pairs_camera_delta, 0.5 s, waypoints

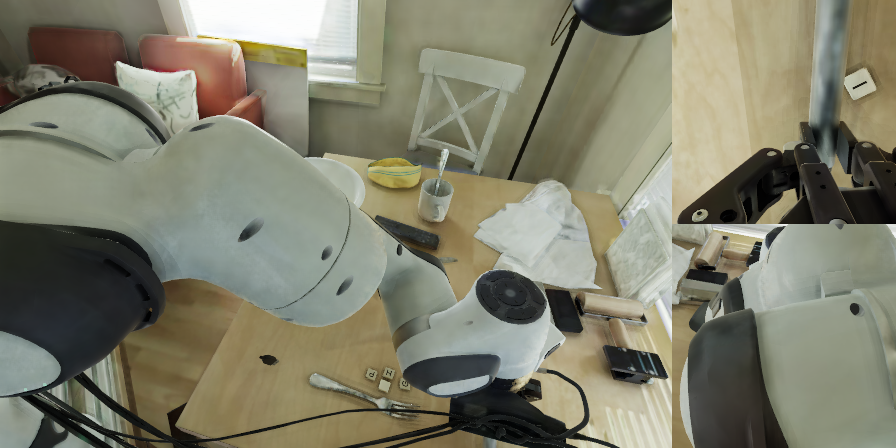R 272 303 611, 26 67 70, -92 -5 38, 21. Camera 683, -1 -72 -70

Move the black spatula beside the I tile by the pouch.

position x=+7 y=+6 z=-2 rotation rx=+0.1 ry=+2.2 rz=+0.1 grip=-21
